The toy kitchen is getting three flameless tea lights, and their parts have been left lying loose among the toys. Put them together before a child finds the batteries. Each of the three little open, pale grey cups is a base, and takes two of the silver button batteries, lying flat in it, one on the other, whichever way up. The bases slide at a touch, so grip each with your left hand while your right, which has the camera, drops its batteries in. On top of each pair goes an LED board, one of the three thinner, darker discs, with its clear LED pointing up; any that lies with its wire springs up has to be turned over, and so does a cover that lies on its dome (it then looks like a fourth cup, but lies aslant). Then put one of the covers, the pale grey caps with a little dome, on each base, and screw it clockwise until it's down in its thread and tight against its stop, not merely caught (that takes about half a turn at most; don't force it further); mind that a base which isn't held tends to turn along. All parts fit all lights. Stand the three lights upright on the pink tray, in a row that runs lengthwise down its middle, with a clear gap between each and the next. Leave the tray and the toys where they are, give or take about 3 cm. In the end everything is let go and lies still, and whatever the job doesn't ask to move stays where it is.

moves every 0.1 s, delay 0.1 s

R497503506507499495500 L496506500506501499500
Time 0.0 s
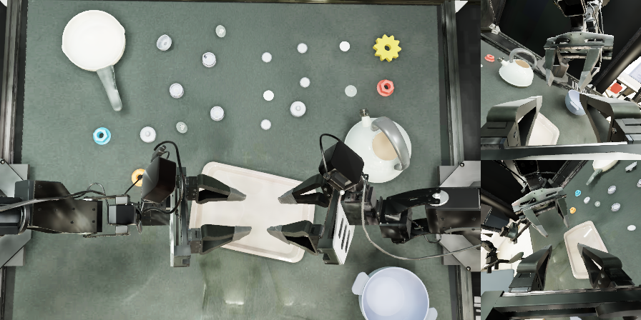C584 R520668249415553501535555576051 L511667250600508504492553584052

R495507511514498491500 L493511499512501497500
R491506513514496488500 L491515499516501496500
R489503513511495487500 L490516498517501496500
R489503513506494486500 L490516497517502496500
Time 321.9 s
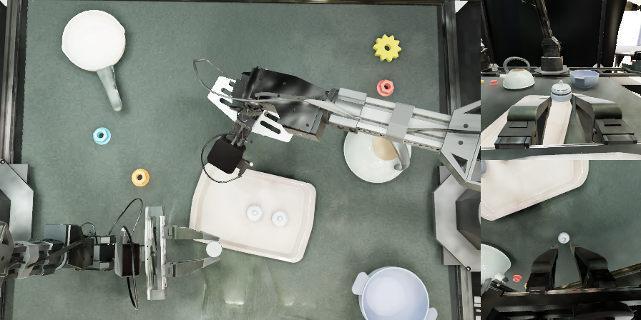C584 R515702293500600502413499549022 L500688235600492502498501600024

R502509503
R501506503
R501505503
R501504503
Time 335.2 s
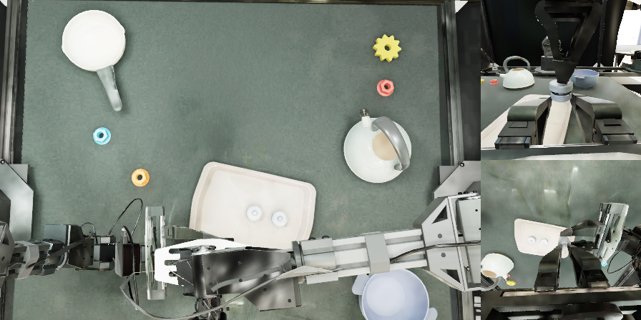C584 R498682235499600500400499499008 L500688235600492502498501600024

R499503500500515500492
R499503499500525500492
R499503500500531500492
R499503500500532500492
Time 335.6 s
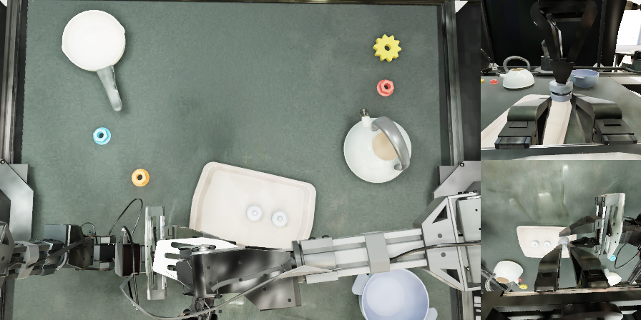C584 R498682235498600500402499520008 L500688235600492502498501600024

R499504500500532499492
R499504500500532499492
R499506500500532499492
R498506500500532499492
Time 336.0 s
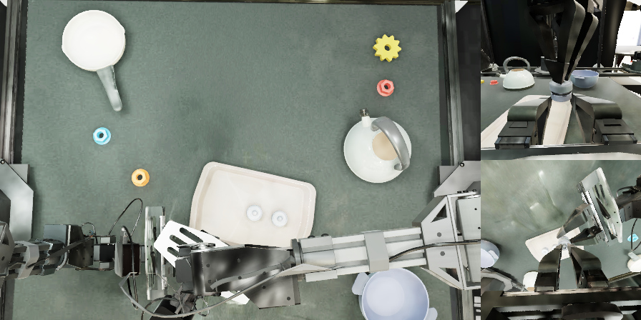C584 R497682235498600500415498553008 L500688235600492502498501600024

R498507500500532499492
R499507500500532499492
R499506501500532499492
R499506501501532500492
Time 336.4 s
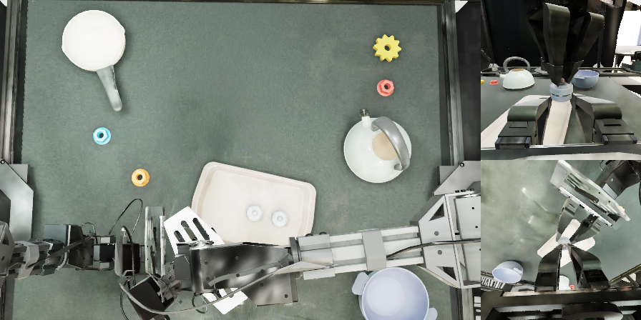C584 R497682235498600501448499585008 L500688235600492502498501600024

R500508501501532499492
R499506501500532499492
R500505501500532499492
R499506501500532499492
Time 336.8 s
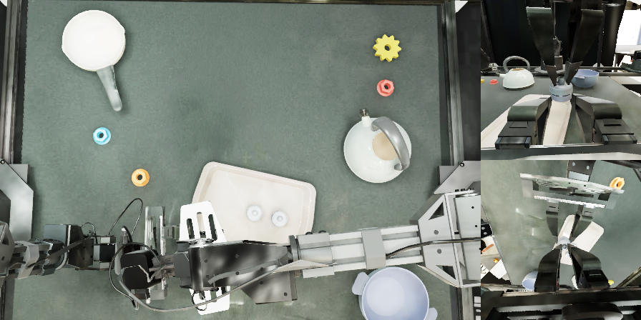C584 R497683235499600501486499599008 L500688235600492502498501600024

R500506501501532499492
R501506501501532499492
R501505501501532499492
R501506501500532499492
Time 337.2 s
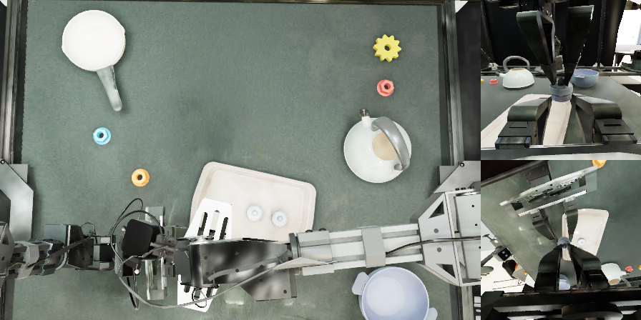C584 R497683235499600501527499596008 L500688235600492502498501600024

R501505501500532499492
R501505501501532499492
R501505501501532499492
R502506501501532499492
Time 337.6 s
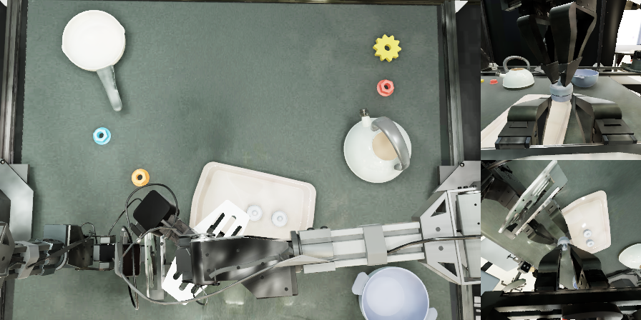C584 R497683235500600501564499577008 L500688235600492502498501600024

R502506501501531499492
R502505501501532498492
R501505501501532498492
R500500500500500500492
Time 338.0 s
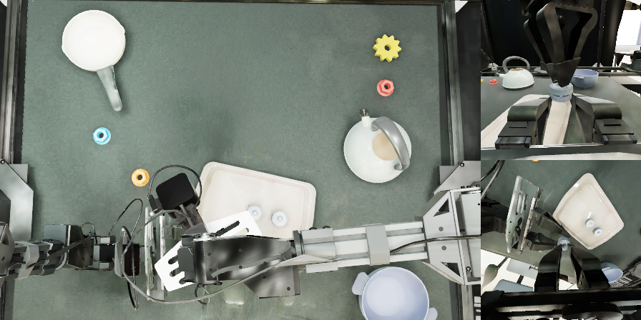C584 R497683235501600501589499546008 L500688235600492502498501600024

R500500500500500500492
hold
R500501499500504500492
hold
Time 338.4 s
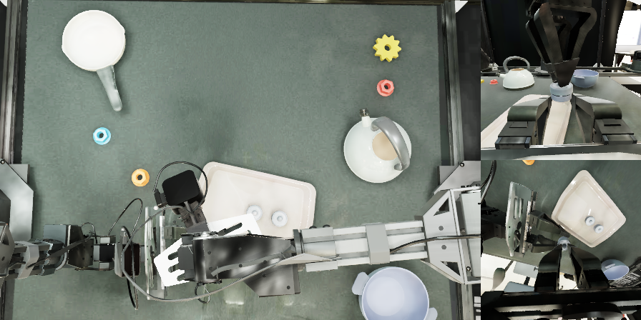C584 R497683235501600500591499542008 L500688235600492502498501600024

hold
R500501499501508500492
R500500500501515500493
R501501500501518500492
R500500500501519500493
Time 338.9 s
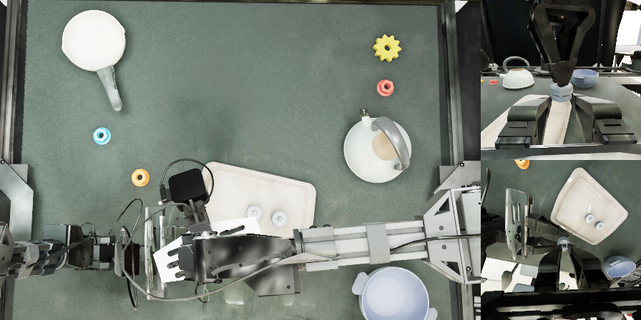C584 R497683235501600500595499532008 L500688235600492502498501600024

R501501500501512500492
R501500499500506500492
hold
hold
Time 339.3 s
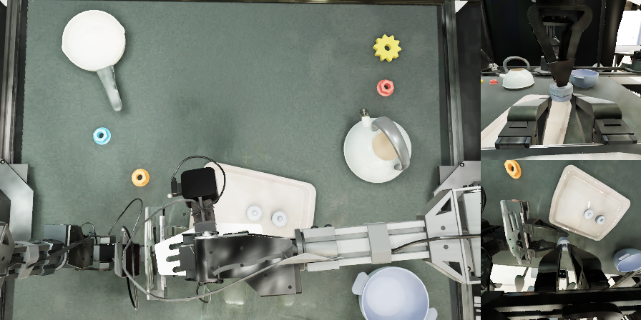C584 R497683235501600500598499519008 L500688235600492502498501600024

hold
L500500500500500500528
L500500500500500500528
L500501500500500501519
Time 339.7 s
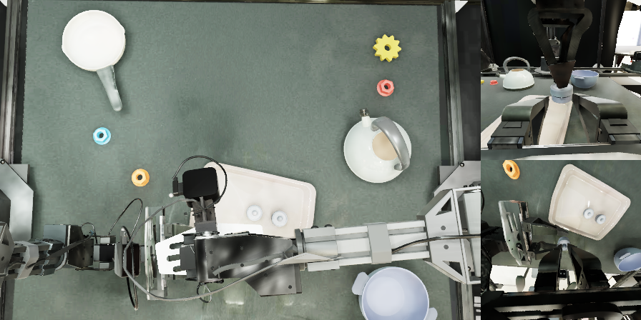C584 R497683235501600500598499518008 L500687235600492502498501600040

L500502500
L499502500
hold
hold
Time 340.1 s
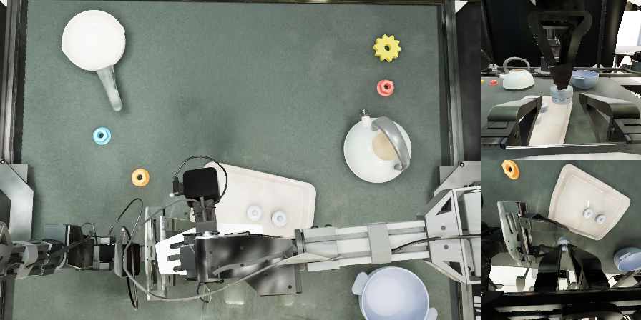C584 R497683235502600500598498517008 L500687235600492502498501600050

L484501500
L469500500
L465499498
L463497492501507502500
L460495488501512505500
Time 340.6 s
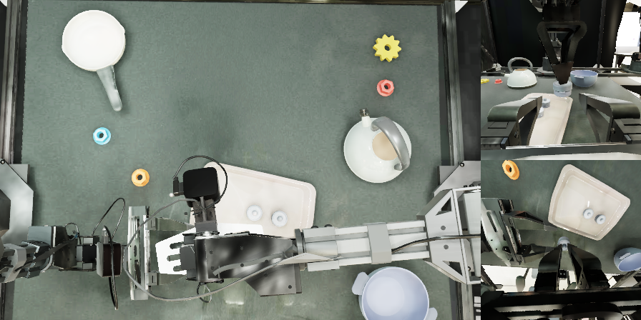C584 R497683236502600500598498517008 L492686235600492502498501600050

L467497490500511505500
R503505513 L467496489501513506500
R507511526 L464497486502516508500
R506509524 L472499490501512506500
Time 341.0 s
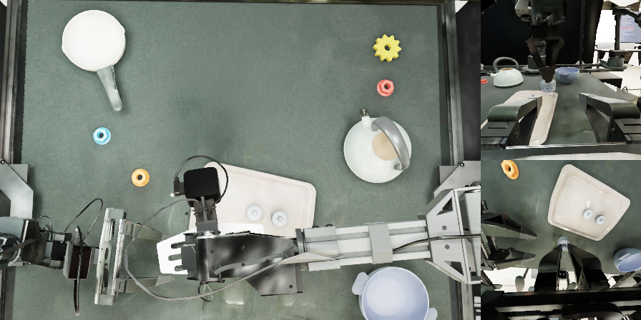C584 R498684236502600500598498519008 L481683230599496487513501599050

R506511531501501500493 L484503495501506504500
R508515533 L492506498501503503500
R508515531 L494506499501502503500
R506517526 L496507501
